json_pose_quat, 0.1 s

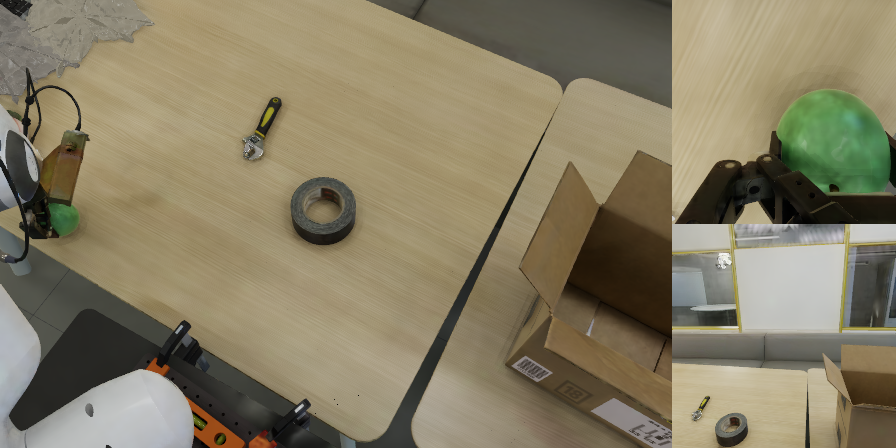R 276 515 36, 0 -1 -100, -85 -53 1, 69. Camera 86 -244 1089, 39 25 -88, 54 -84 0
{"arm": {"position": [0.276, 0.515, 0.036], "rotation": [0.005, 0.875, -0.484, 0.002], "gripper": 0.069}}

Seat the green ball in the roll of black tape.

{"arm": {"position": [0.275, 0.515, 0.035], "rotation": [0.000, 0.875, -0.485, 0.000], "gripper": 0.029}}
